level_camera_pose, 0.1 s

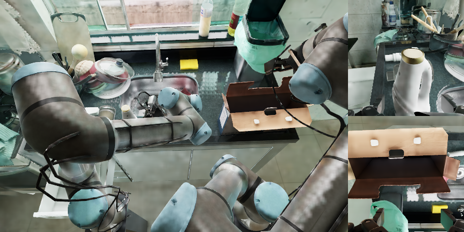R 342 498 480, -2 88 48, -100 -1 -3, 88. L -197 789 490, -87 48 12, 15 1 99, 87. Camera 917, -2 85 53, 100 2 0
R586624370498588548400499497088 L451697373413548512515501599087

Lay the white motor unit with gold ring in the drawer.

L446700373413548512514500599088
